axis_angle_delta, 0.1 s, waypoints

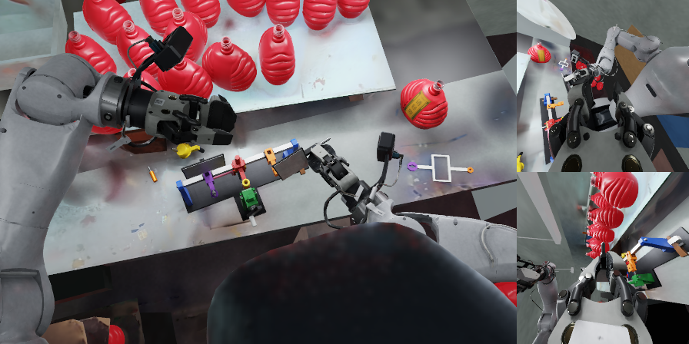R 434 -160 253, 92 34 -18, -9 -27 -96, 10. L 423 15 478, -43 -89 -14, -79 30 53, 32. Camera 163 35 1042, 31 -8 -95, -26 -97 0

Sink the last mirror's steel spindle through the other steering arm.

right position: -0.1 0.9 0.5; rotation: 0.91 -0.11 -0.41 5.8; gripper: 0.0
left position: 0.3 -0.6 -0.2; rotation: 0.65 -0.76 -0.04 6.0; gripper: 3.3
